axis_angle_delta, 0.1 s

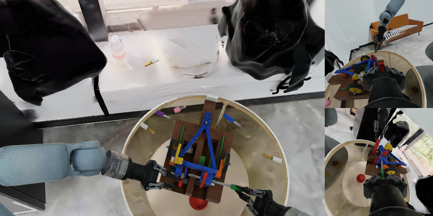R 389 -135 170, 29 74 -61, 85 10 52, 13. L 327 47 197, 20 -85 -48, -97 -12 -20, 19. Camera 129 17 1232, 37 15 -92, 39 -92 0

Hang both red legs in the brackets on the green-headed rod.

right position: 0.0 0.0 0.0; rotation: -0.10 -1.00 0.02 0.1; gripper: 0.8
left position: 0.7 0.1 0.1; rotation: -0.65 -0.60 -0.47 0.2; gripper: 0.0
